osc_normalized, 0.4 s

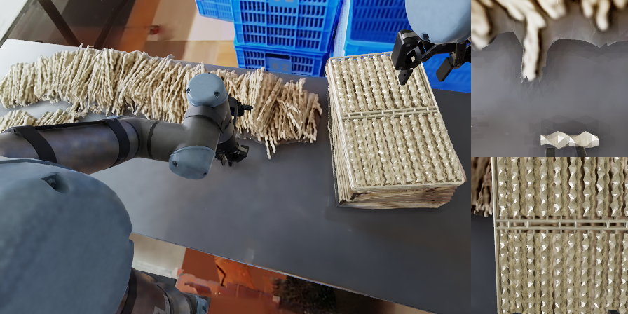R 478 -202 331, 0 0 -100, 24 -97 0, 61. L 405 172 16, 0 0 -100, -1 -100 0, 17. Camera 72 -6 761, 42 19 -89, 21 -97 -11

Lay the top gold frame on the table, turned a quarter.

[0.000, 0.000, 0.000, 0.000, 0.000, 0.000, -0.41, -0.065, -0.041, 0.261, 0.000, 0.000, 0.000, 0.60]
